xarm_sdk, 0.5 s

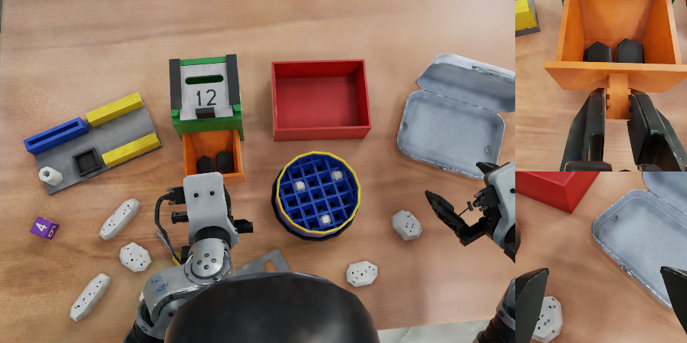R 239 -270 92, 72 34 -60, 42 -91 -2, 82. L 254 74 41, 77 1 -64, 5 -100 4, 15. Camera 113 16 689, 25 -1 -97, -4 -100 0
right.set_servo_cartesian([238.8, -269.9, 91.7, -178.4, -53.3, 23.4])
right.set_gripper_position(850)
left.set_servo_cartesian([253.5, 74.5, 41.4, 176.1, -50.0, 5.9])
left.set_gripper_position(155)

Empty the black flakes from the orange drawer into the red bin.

right.set_servo_cartesian([238.9, -269.9, 91.8, -178.4, -53.3, 23.4])
left.set_servo_cartesian([241.1, 73.4, 41.2, 176.3, -49.7, 5.6])
left.set_gripper_position(0)
